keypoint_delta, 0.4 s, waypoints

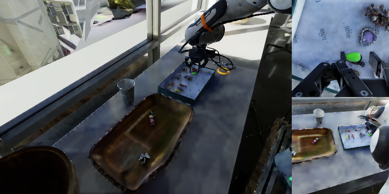R 286 542 863, -1 100 1, -98 -1 19, 45. Camera 574, -3 66 75, 100 4 0

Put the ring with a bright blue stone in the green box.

R480456459499498497510500496
